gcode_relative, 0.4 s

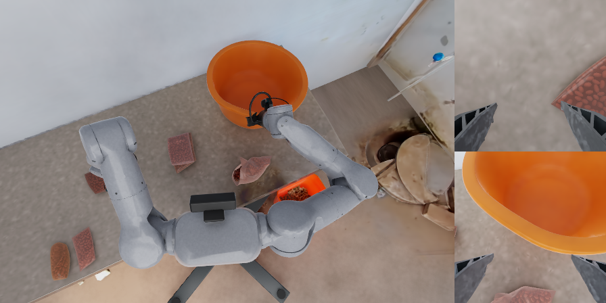R 445 -192 297, 52 10 -85, 15 -99 -2, 82. L 261 400 109, -7 3 -100, 37 93 0, 71. Camera -36 -33 1209, 35 -1 -94, -7 -100 -1

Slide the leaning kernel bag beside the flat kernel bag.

T2 G91 G1 X83.2 Y-64.5 Z20.1 A0.3 B1.2 C16.2 S71.1
